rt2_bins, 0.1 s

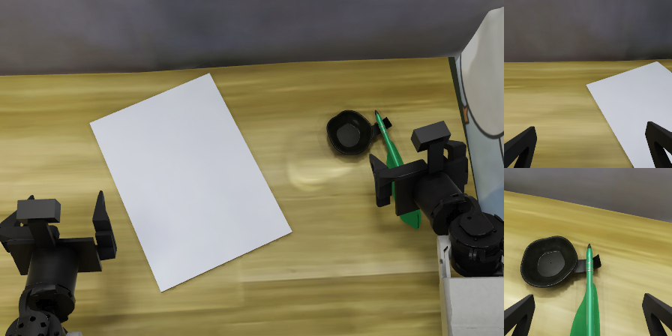R 535 -217 62, 83 23 -50, 27 -96 1, 89. L 448 256 134, 94 1 -35, 1 -100 -1, 89. Camera 158 20 952, 38 -1 -93, -3 -100 0

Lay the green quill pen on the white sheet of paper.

0 132 129 123 128 129 128 126 128 128 128 128 128 128 3
